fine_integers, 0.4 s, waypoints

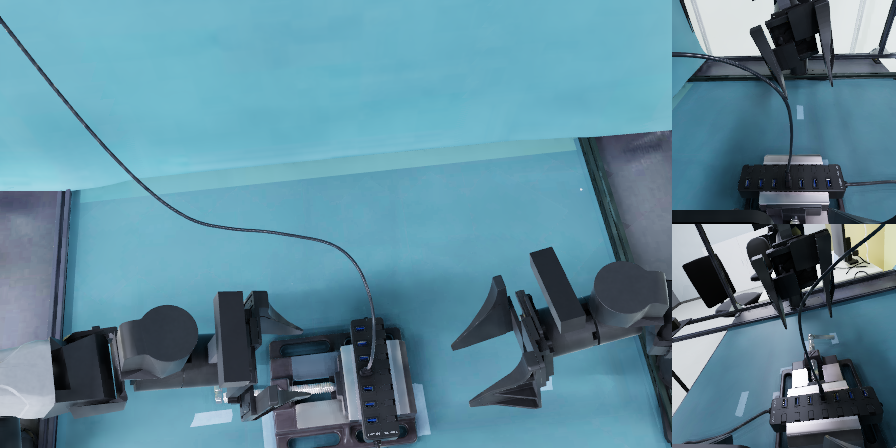R 5 -137 156, -10 97 -21, 96 4 -29, 74. L 42 69 158, 2 -94 -35, -100 -1 -3, 74. Camera -150 45 963, 42 -5 -91, -12 -99 0
533,-13694,15616,-14399,-11789,-8243,7392,4150,6900,15809,14663,-14769,10551,7400

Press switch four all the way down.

458,-13632,15815,-14331,-11774,-8211,7369,4107,6894,15812,14631,-14827,10509,7393
